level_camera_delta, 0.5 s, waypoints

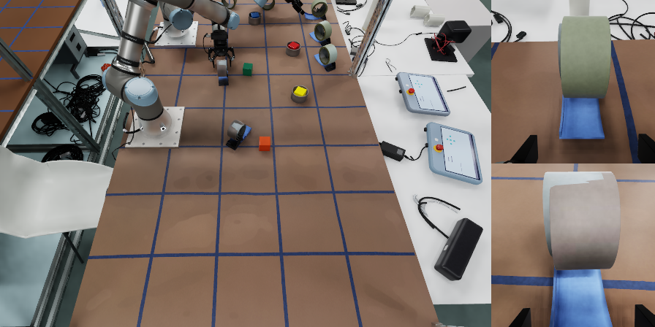R -139 972 1191, 6 67 -74, -100 0 -8, 88. L 367 935 1698, 75 66 1, 1 0 -100, 88. Camera 989, -1 86 50, 100 1 0

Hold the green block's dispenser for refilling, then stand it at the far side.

R501502495500500500459 L500500500
